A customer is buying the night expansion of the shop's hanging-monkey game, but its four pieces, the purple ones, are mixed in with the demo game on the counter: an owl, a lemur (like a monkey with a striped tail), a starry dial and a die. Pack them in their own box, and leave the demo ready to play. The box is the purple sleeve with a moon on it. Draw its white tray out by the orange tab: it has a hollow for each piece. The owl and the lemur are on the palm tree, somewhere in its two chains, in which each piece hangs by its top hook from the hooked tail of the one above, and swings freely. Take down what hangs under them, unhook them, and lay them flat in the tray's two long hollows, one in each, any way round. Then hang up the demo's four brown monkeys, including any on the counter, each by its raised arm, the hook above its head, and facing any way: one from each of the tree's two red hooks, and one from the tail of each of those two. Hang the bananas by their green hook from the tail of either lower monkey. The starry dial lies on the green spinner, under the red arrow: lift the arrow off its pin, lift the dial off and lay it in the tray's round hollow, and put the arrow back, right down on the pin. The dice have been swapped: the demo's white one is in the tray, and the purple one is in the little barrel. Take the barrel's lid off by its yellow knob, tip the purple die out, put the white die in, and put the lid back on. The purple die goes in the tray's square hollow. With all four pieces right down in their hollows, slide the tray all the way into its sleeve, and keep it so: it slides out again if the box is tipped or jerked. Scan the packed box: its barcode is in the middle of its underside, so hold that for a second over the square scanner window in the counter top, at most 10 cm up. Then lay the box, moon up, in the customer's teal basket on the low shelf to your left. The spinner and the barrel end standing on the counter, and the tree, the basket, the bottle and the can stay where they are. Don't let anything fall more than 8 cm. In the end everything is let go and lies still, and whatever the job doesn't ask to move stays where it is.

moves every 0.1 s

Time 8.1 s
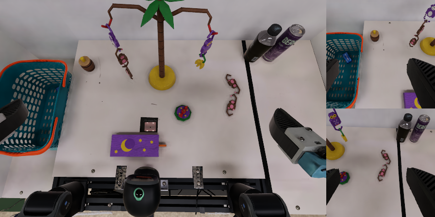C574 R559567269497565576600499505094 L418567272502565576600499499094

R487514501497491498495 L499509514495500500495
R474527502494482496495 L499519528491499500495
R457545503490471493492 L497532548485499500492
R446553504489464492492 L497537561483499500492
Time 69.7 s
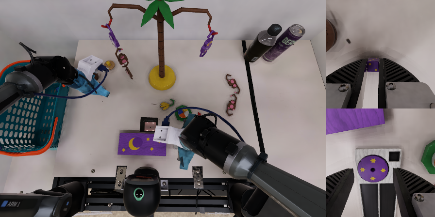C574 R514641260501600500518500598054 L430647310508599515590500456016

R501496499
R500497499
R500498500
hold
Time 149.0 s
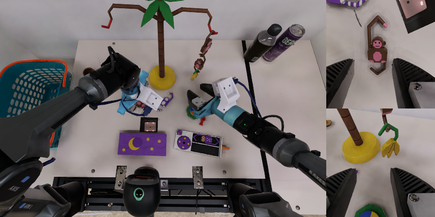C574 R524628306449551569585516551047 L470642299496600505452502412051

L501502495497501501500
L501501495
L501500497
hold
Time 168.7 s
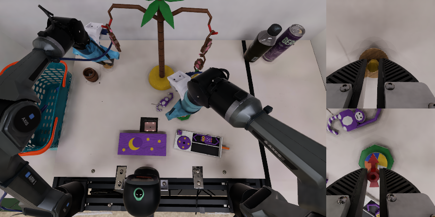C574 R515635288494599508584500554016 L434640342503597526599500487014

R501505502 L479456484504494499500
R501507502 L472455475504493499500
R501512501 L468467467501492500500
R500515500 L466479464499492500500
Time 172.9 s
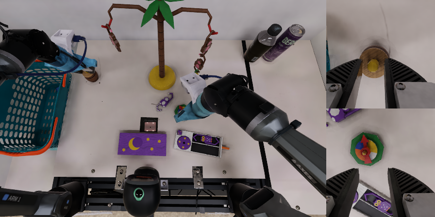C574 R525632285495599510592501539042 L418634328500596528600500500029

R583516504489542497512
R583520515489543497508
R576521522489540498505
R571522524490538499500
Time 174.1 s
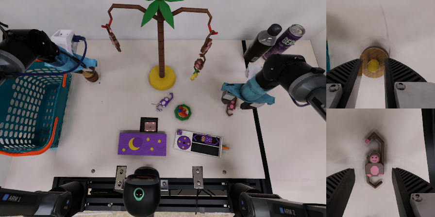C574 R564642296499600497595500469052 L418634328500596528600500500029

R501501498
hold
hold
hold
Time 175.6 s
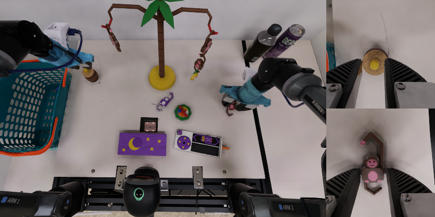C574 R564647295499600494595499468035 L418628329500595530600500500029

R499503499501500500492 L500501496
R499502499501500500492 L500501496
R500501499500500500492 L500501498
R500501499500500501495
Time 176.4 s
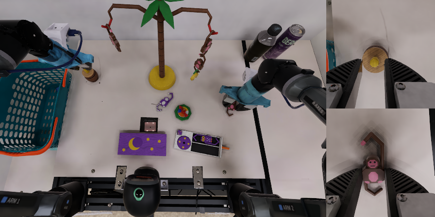C574 R564647295499600495595499468030 L418628328500596528600500500029

hold
R494488499502498501500
R488476498504496501500
R463465496512490503500
R441459496520484505500
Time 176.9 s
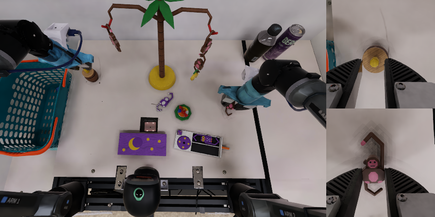C574 R558641294497600502596503473030 L418628328500596528600500500029

R426458493526479508500
R422458496530478510500
R422457500532477511500
R422456504534477512500
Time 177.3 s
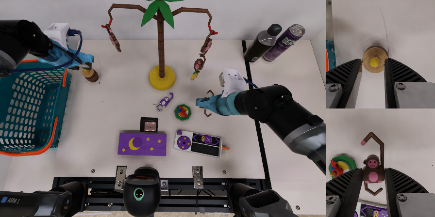C574 R533629291483594530598517501030 L418628328500596528600500500029

R423458515535478512500
R424460525535479513500
R428463535535482512500
R431465540535484511500
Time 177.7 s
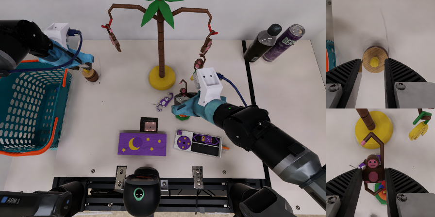C574 R509620298462574555592525530030 L418628328500596528600500500029

R435469541534486510500
R439472540533487508500
R440472540534488508500
R439469541536488508500
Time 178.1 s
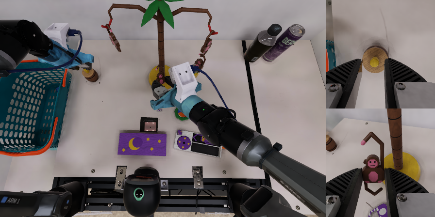C574 R491616310449550570585520549030 L418628328500596528600500500029

R440464543539489509500
R442460543541489510500
R453463535535491509500
R463467527530492508500
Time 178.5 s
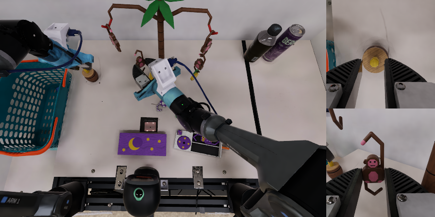C574 R475611323438518576578507562030 L418628328500596528600500500029

R477473515519495505500
R487478508512497503500
R493482504507498502500
R495484503505499501500
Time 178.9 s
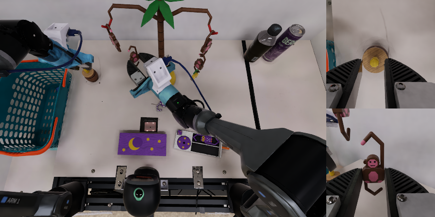C574 R471609325436510576576503564030 L418628328500596528600500500029

R495485503505499501500
R495485503505499501500
R496487502504499501500
R498492501
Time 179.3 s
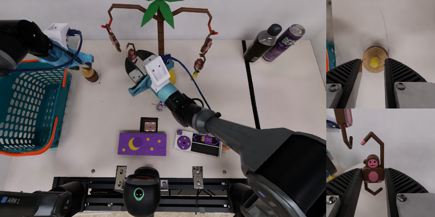C574 R470606326435507576576501565030 L418628328500596528600500500029

R499496500
R500498500
R500498500
hold
R496498503
R492498506
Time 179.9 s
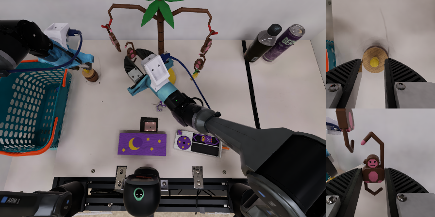C574 R469604326435505576576500565030 L418628328500596528600500500029

R490500505499501500500
R489505501
R489509496497501499500
R489510494497501499500
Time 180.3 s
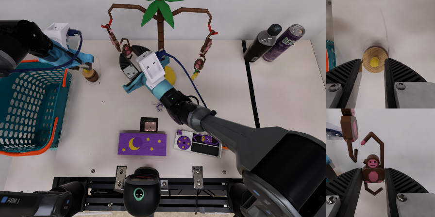C574 R466602327435503576576499565030 L418628328500596528600500500029

R490510493497501499500
R490509493497501499500
R491509493
R492510493
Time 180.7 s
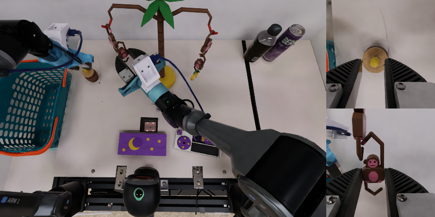C574 R463603325435504576576499565030 L418628328500596528600500500029

R495510495
R497509497
R498508499
R499507499
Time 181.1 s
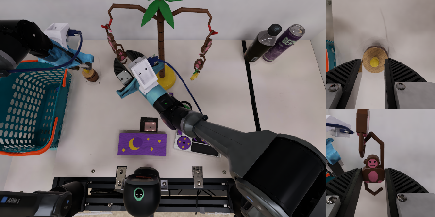C574 R462604324435504576576499565030 L418628328500596528600500500029

R499506499
R499506499
R500506499
R499505499
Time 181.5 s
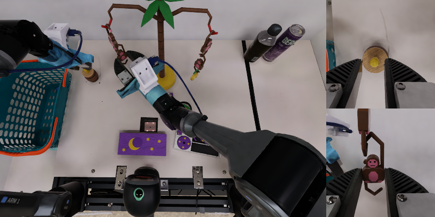C574 R462605324436505576577500564030 L418628328500596528600500500029

R500504499
R500503500
hold
hold
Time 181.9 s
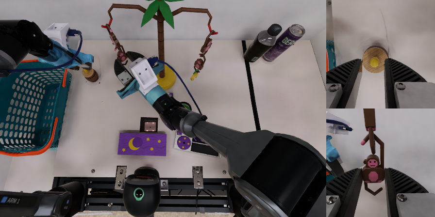C574 R462605324436506576577500564030 L418628328500596528600500500029

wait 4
R500503500
R499506499
R499508499
R499507499
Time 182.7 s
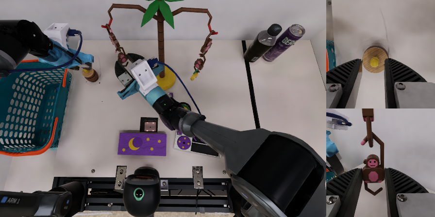C574 R462608324436507576576500564030 L418628328500596528600500500029

R500503499
hold
R501498500501500502518
R501498499501500502518
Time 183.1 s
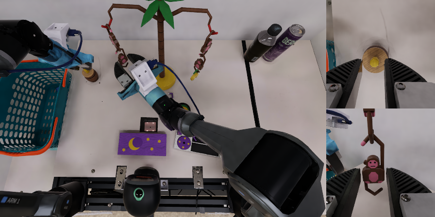C574 R462609324436507576576500564041 L418628328500596528600500500029

R501498499501500501512
hold
hold
hold
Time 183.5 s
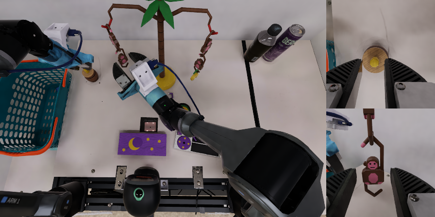C574 R462608324436506576577500564047 L418628328500596528600500500029

hold
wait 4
R508502491499500500500
R516503482498500500500
R520509477488500501500
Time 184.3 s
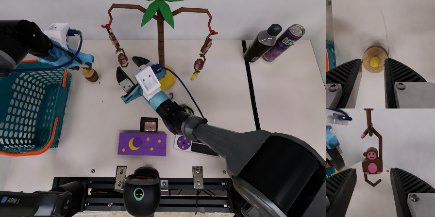C574 R465610320436509576577501564047 L418628328500596528600500500029

R519512477478500502500
R517519481468502502500
R517527484461504500500
R519532488457507498500
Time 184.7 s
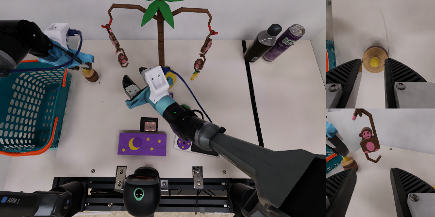C574 R471616313438532571578524557047 L418628328500596528600500500029

R521533491457510498500
R520527492459513497500
R520524491461515496500
R520522489462517495500
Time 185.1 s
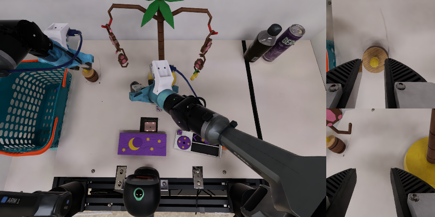C574 R476626310448564557585543530047 L418628328500596528600500500029

R522520488463521494500
R523520488467522491505
R523521487470522489505
R522521486473521489500
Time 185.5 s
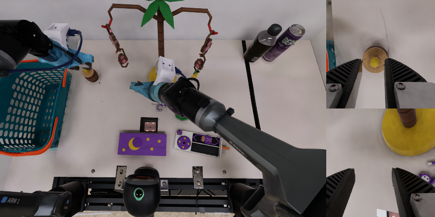C574 R482631306465585540591541492052 L418628328500596528600500500029

R521519486475520489500
R519516486478519489500
R519514486479518489500
R520513487480518489500
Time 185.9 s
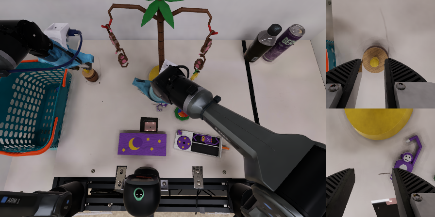C574 R487636302481595524590526465052 L418628328500596528600500500029

R521513488480518489500
R522512490482518489500
R521511491483517490500
R519509493485514492500
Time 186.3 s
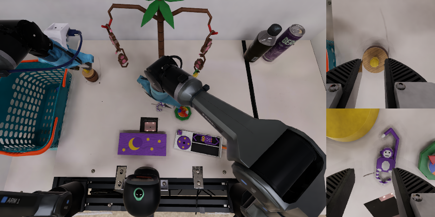C574 R492640300494599509584510446052 L418628328500596528600500500029

R517507494487512494500
R513503495491508496500
R509501496495505497500
R505499497497502498500
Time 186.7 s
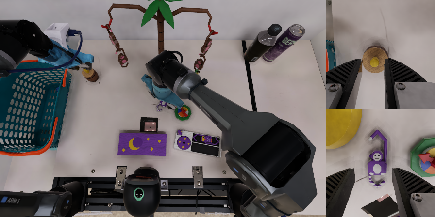C574 R494642299498600503579503439052 L418628328500596528600500500029

R504499498497501498500
R504499498497501498500
R505499498498501498500
R504499498
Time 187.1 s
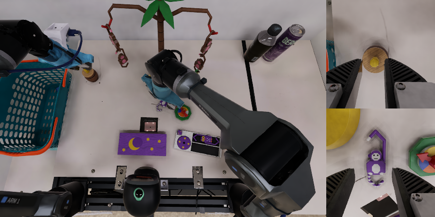C574 R495642299499600501579501439052 L418628328500596528600500500029

R503499499
hold
hold
hold
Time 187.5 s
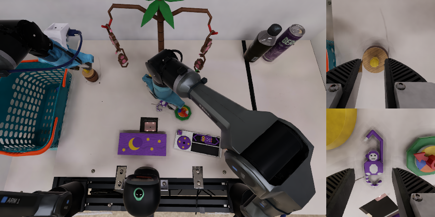C574 R496642298500600500579500439052 L418628328500596528600500500029

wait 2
R500506501
R500512501
R500516501500501500495
R500520500499501500495
R500516500500500500492
R500511500500500500492
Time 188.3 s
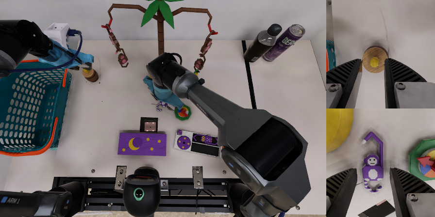C574 R496646298500600500578500438044 L418628328500596528600500500029

R500507500500500500492
R500505499500500500492
R500505499500500500492
R500505499500500500492
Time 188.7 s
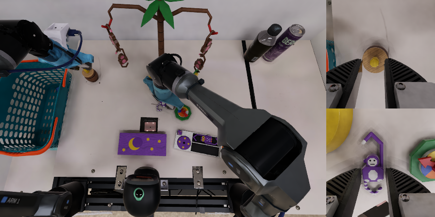C574 R496646298500600500578500438033 L418628328500596528600500500029

R500504499500500500492
R500503499500500500492
R500503499500500500492
R500503499500500500495
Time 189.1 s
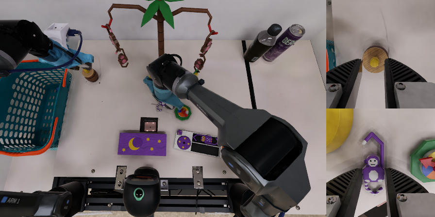C574 R496646299500600500578500438030 L418628328500596528600500500029

R500503499500500500506
R500502499
R500502499
R500502499
R500502499
R500502499
R500502499
R500502499
R500502499
R500502499
hold
R500502499
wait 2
R501491497499497499500
R502480494500494499500
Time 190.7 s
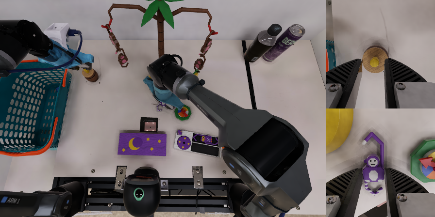C574 R496646298500600501578501438030 L418628328500596528600500500029

R505474481501481498500
R507469470502469498500
R510468464504459498500
R513469464505456498500
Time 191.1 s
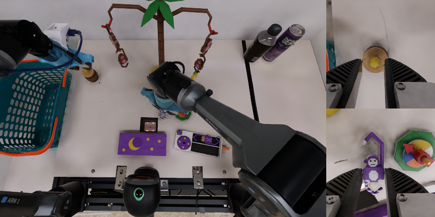C574 R498640288501600500594499465030 L418628328500596528600500500029

R516472468506455499500
R516473471507455499500
R520476473507454499500
R523479474507454498500
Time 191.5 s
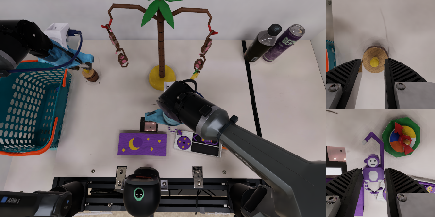C574 R505635276501600503599498512030 L418628328500596528600500500029

R528483474506454497500
R532487476506455497500
R537491477506455496500
R539494478506454495500
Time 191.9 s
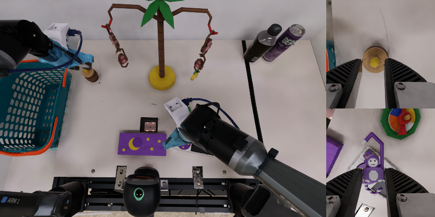C574 R516634265502600506582495557030 L418628328500596528600500500029

R540498479506454494500
R540501479506455494500
R537505481505457494500
R535509482505458494500
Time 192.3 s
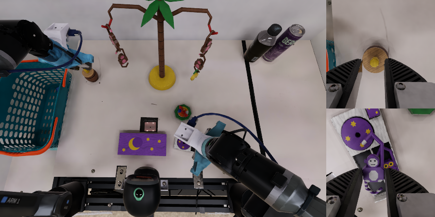C574 R530637256505599510546489588030 L418628328500596528600500500029

R526509488504466495500
R519508493504473496500
R509501500503484498500
R502496505504492500500
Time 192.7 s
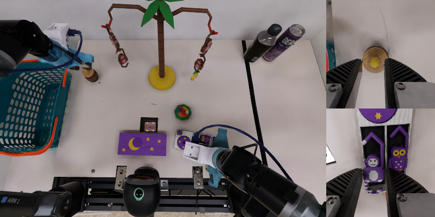C574 R537641251507599511521488597030 L418628328500596528600500500029

R498493507503496501500
R498493507503497501500
R498493507503498501500
R498493506503498501500
